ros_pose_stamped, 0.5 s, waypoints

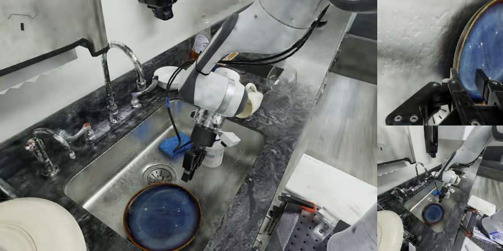R 473 40 -76, -7 60 -80, -9 79 60, 28. Camera 202 447 554, 43 -62 -65, -79 -60 5
pose: {position: {x: 0.4727, y: 0.0405, z: -0.0759}, orientation: {x: 0.054, y: -0.946, z: -0.318, w: 0.019}}
gripper: {position: 0.0280}

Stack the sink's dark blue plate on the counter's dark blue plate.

pose: {position: {x: 0.4661, y: 0.0692, z: -0.1234}, orientation: {x: 0.025, y: -0.948, z: -0.316, w: 0.008}}
gripper: {position: 0.0277}
